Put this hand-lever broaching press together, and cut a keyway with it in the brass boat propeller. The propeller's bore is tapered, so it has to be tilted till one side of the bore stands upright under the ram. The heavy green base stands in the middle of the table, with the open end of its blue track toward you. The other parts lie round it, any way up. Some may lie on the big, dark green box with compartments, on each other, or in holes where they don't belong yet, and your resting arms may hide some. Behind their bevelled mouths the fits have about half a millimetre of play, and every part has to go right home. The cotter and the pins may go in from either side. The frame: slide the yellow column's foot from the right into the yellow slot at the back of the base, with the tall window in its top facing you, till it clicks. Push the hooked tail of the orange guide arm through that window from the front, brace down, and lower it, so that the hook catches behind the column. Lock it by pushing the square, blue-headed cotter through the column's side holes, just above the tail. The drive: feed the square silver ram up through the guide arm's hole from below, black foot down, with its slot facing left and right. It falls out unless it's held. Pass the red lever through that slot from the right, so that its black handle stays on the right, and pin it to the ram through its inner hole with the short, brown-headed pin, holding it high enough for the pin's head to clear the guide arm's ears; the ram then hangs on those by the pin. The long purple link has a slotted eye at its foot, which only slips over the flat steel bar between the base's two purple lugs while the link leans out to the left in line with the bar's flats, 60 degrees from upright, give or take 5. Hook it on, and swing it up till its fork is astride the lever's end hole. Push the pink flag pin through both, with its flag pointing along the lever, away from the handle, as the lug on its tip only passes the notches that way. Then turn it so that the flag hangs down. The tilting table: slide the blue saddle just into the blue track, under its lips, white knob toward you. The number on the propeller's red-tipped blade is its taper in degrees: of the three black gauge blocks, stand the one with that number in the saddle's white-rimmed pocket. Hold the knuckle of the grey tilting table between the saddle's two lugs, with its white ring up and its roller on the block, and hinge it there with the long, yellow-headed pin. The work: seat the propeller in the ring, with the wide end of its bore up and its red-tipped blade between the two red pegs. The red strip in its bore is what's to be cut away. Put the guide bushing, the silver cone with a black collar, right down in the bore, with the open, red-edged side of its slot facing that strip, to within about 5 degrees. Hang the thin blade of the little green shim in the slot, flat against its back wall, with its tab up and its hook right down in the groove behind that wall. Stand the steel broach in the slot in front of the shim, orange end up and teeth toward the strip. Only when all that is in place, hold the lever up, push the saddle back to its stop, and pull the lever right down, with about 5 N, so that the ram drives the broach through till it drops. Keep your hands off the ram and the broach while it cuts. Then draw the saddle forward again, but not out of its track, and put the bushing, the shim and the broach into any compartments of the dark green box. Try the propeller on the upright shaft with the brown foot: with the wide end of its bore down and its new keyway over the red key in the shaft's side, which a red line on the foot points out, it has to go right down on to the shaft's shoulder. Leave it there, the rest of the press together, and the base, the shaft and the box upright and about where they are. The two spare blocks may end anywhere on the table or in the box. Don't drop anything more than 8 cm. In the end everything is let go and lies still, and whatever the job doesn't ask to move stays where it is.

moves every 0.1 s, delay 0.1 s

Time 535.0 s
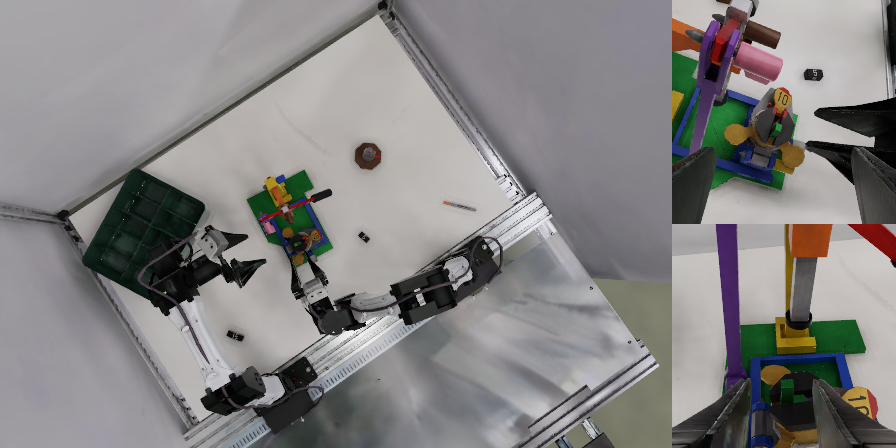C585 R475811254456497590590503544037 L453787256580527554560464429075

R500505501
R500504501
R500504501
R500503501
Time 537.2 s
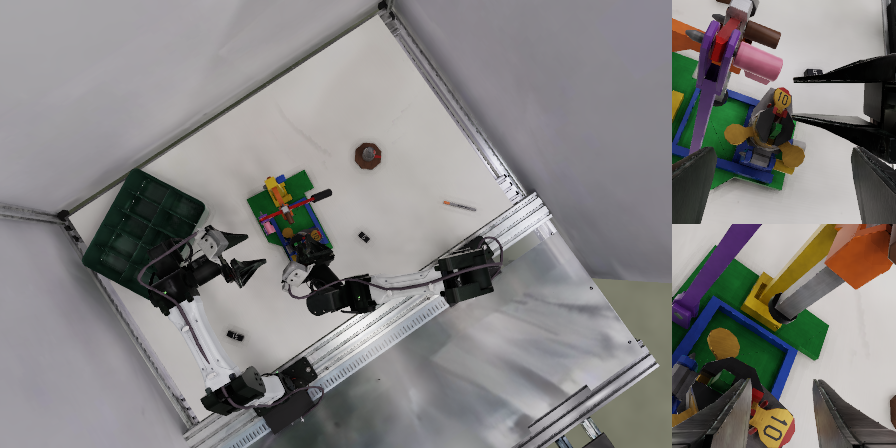C585 R476813263435532569553453571037 L453787256580527554560464429075

R555524504488495473500
R557522503487496474500
R548518502490498480500
R550516501490499481500
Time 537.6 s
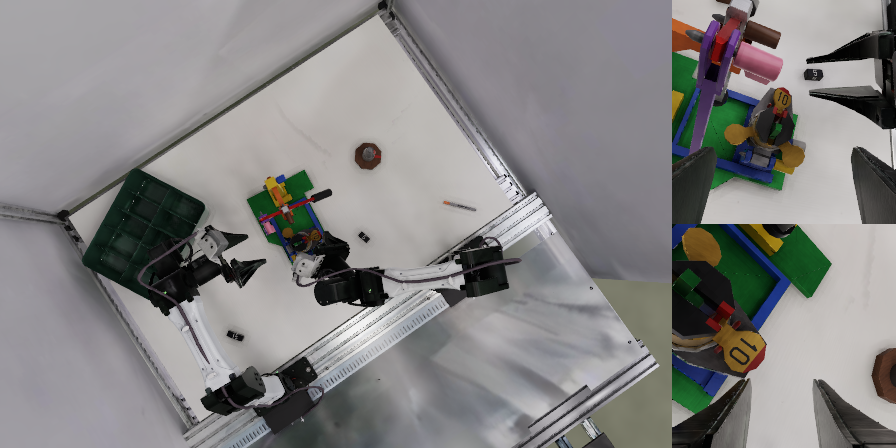C585 R488818265442554562536450578037 L453787256580527554560464429075

R552515499489500482500
R549513499490500484500
R552510500490502484500
R554509499490502484500
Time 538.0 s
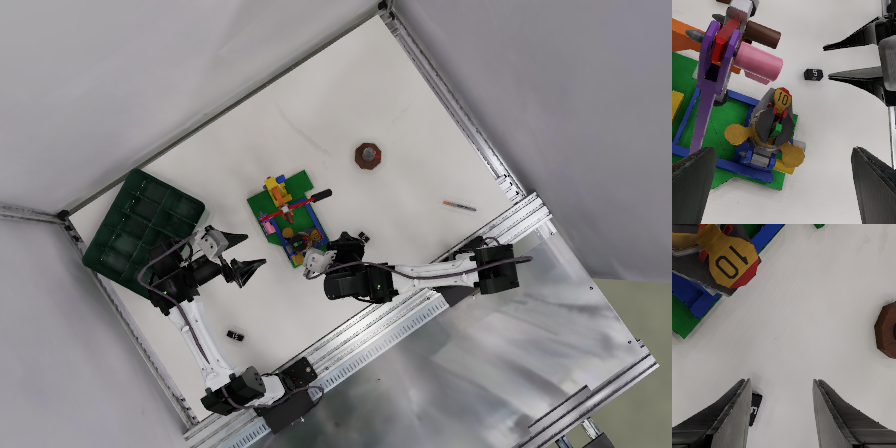C585 R500821264452568555527452583037 L453787256580527554560464429075

R553509499490503484500
R556507497489503483500
R557506497489504483500
R557506496490504483500
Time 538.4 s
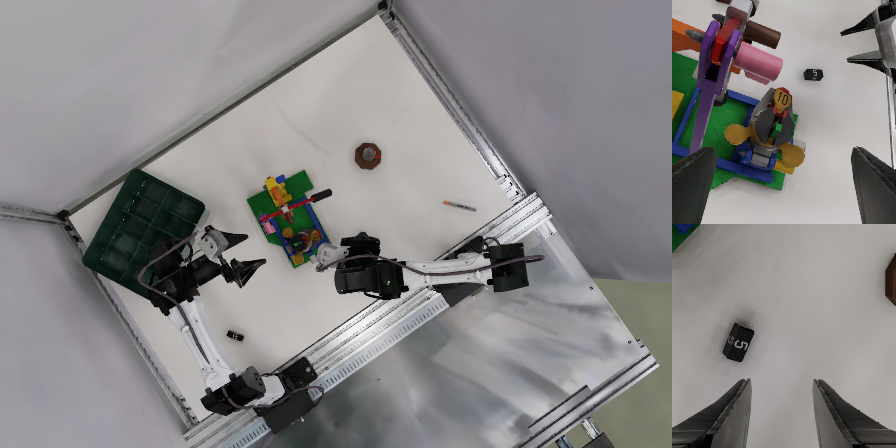C585 R512822264464579549522456587037 L453787256580527554560464429075

R559504495490505483500
R560503495490505483500
R560502495490506483500
R561502499489506483500
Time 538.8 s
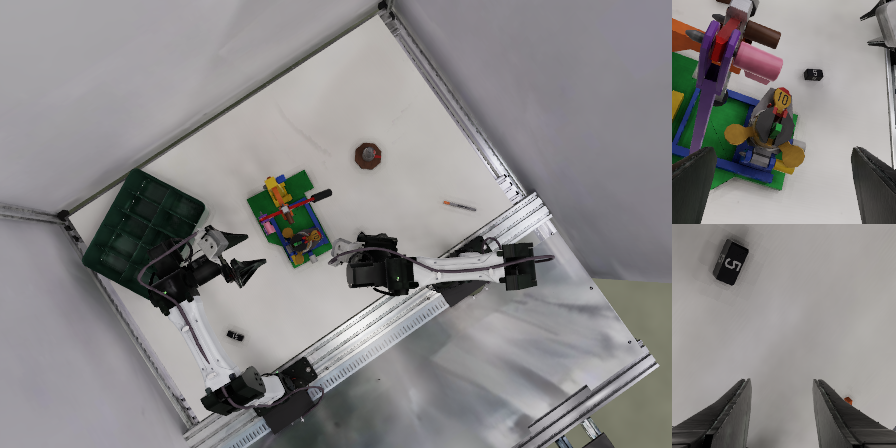C585 R526823264478588542520461590037 L453787256580527554560464429075

R562503503488506482500
R557503505489505483500
R554505510489503484500
R551506515488501484500
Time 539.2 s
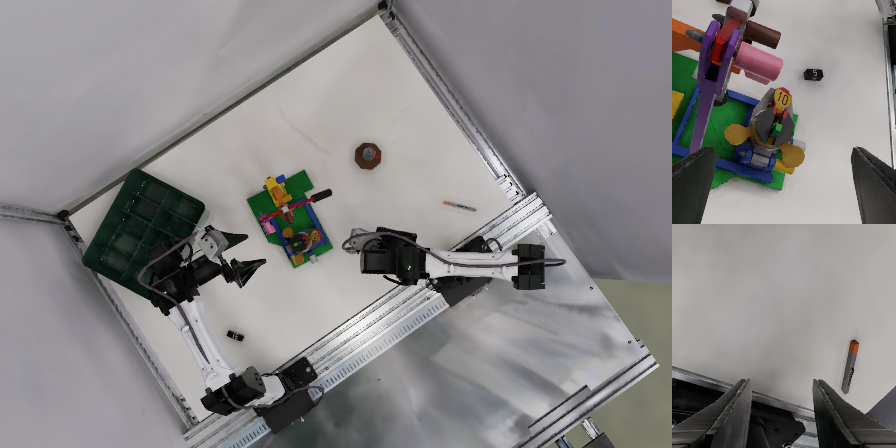C585 R540822266493594534524468592037 L453787256580527554560464429075

R546507517489500485500
R544507522488498487500
R540508523488496489500
R540510527487495490500
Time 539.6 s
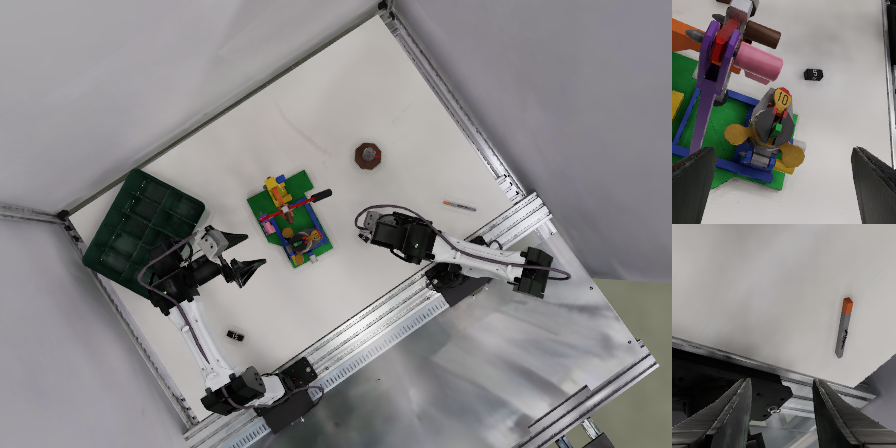C585 R552824273506597525528475593037 L453787256580527554560464429075

R541511526487494494500
R541512523487492496500
R542513520486491499500
R528510514490490501500
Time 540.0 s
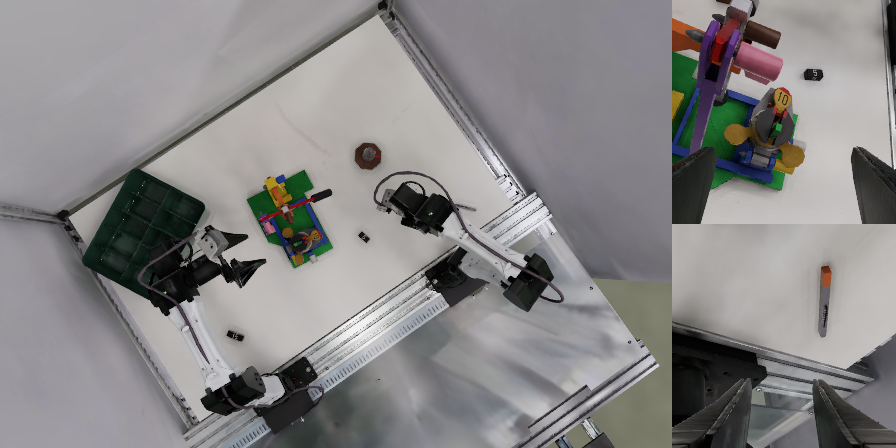C585 R565826283513598512533484593037 L453787256580527554560464429075

R528510512491489504500
R530512510492489505500
R538514511492492506500
R529511508494492505500
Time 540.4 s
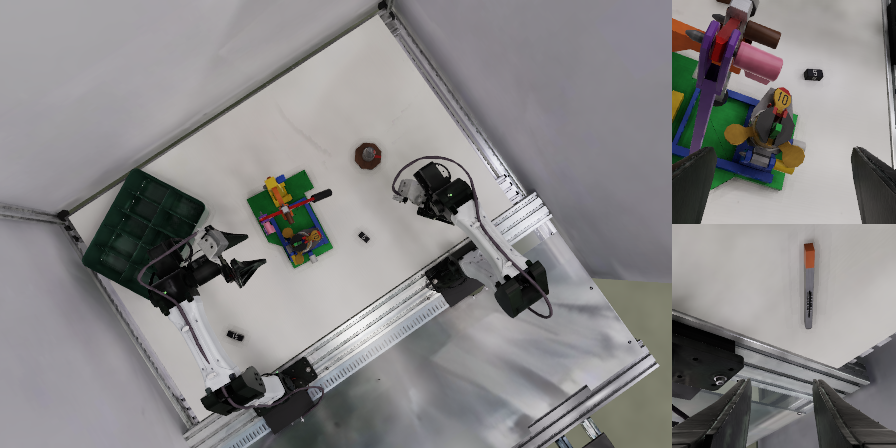C585 R575828287511599503533493594037 L453787256580527554560464429075

R528512505496490507500
R527514503497489508500
R532515501497492508500
R526513501498492507500
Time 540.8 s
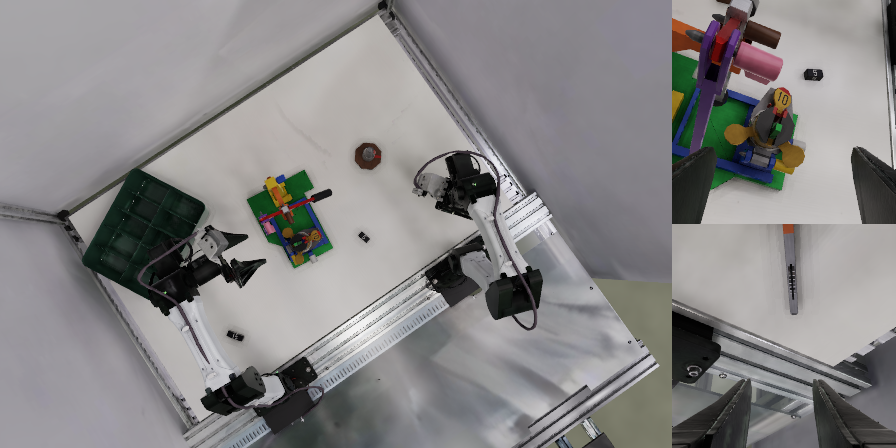C585 R586831290506600499534499594037 L453787256580527554560464429075

R513517502499490506500
R504520501500490505500
R501523499500492504500
R500521499500494504500
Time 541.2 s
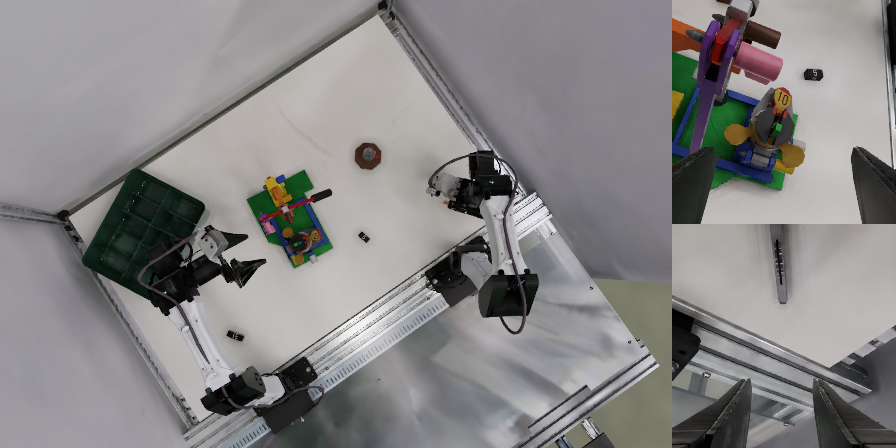C585 R592834290502600498532501595037 L453787256580527554560464429075

R500518500500495503500
R499516500500496503500
R499516499500496503500
R499516498500497503500
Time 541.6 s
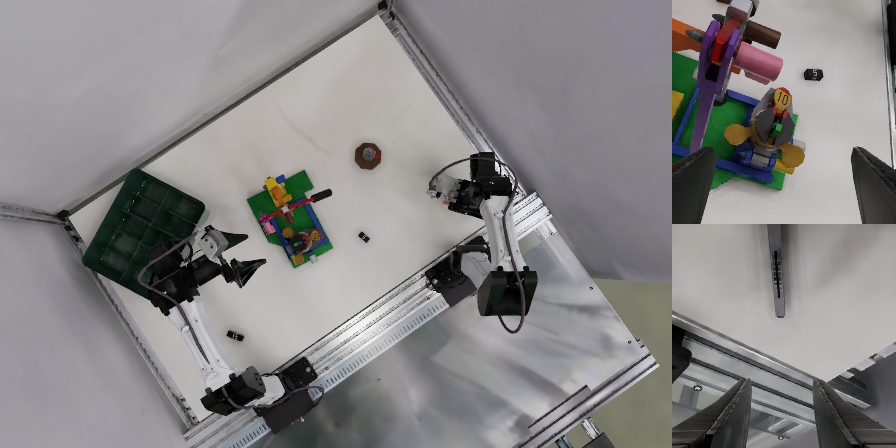C585 R593838290501600498530501595037 L453787256580527554560464429075

R499515498499497502500
R499512498499497502500
R498509498499497502500
R498507497499497502500
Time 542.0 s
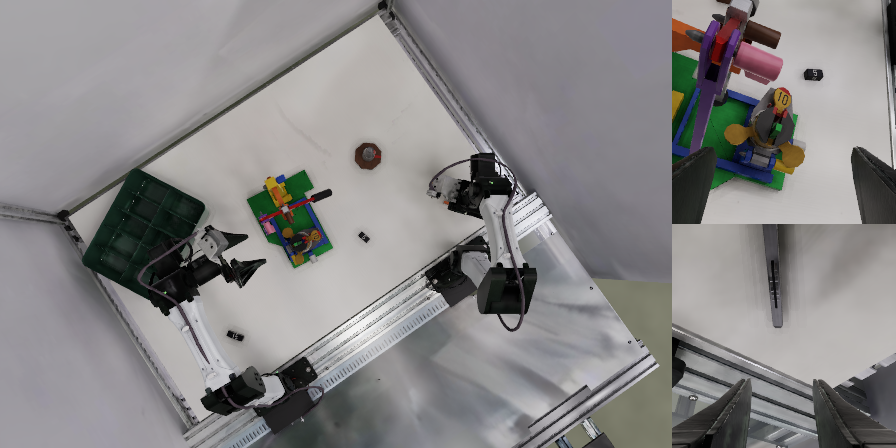C585 R593841291501600498530501596037 L453787256580527554560464429075

R498506496499497502500
R498506495499497502500
R498506495499497502500
R498505496499498502500
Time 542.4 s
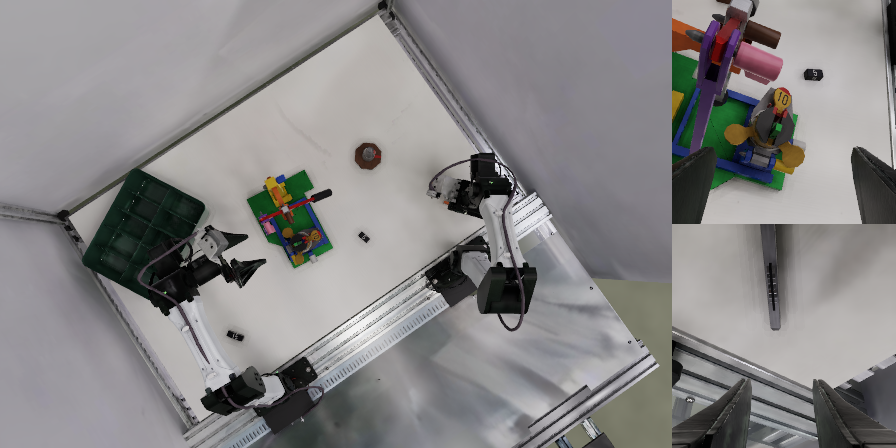C585 R593841291500600498528502596037 L453787256580527554560464429075

R498503498
hold
hold
hold
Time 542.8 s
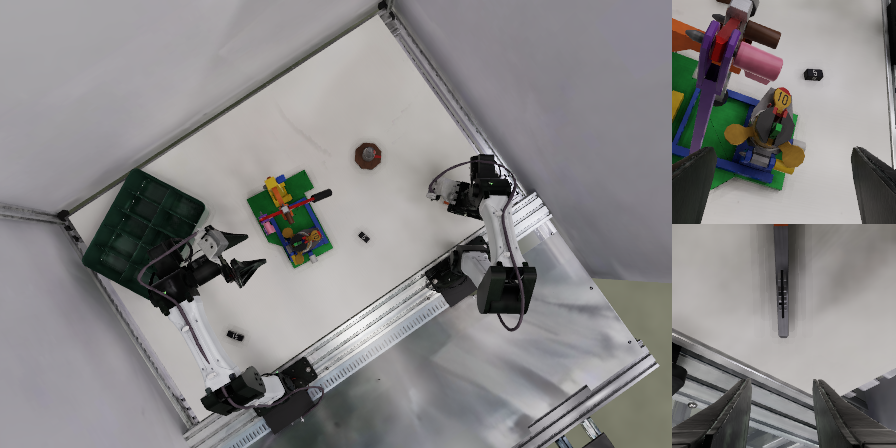C585 R593842290499600497527503596037 L453787256580527554560464429075

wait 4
R502499499500501498500
R503499499500502497500
R503509500500507497500
R503518500500510497500
